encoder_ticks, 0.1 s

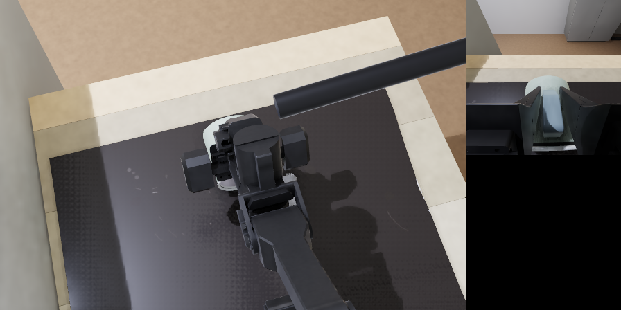R joints 0 61 17 12 0 0, 315 0 107, 85 0 -53, 0 -100 -1, 25. Camera -70 109 927, 39 -11 -91, -26 -96 0
2047,2746,2245,2186,2047,2053,25

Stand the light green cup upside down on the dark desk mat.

2048,2772,2372,1968,2050,2051,26
